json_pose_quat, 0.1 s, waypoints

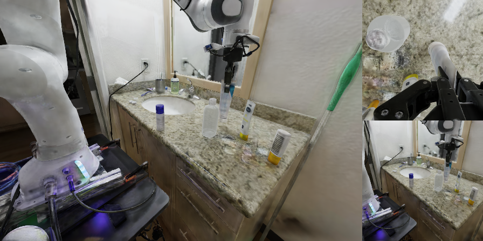R 562 -251 183, 0 -1 -100, 94 35 0, 11. Camera -23 -515 330, 66 60 -45, 68 -73 2
{"arm": {"position": [0.562, -0.251, 0.183], "rotation": [0.003, 0.571, 0.821, -0.004], "gripper": 0.011}}

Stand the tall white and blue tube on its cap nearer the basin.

{"arm": {"position": [0.593, -0.181, 0.183], "rotation": [-0.002, 0.417, 0.909, -0.001], "gripper": 0.000}}
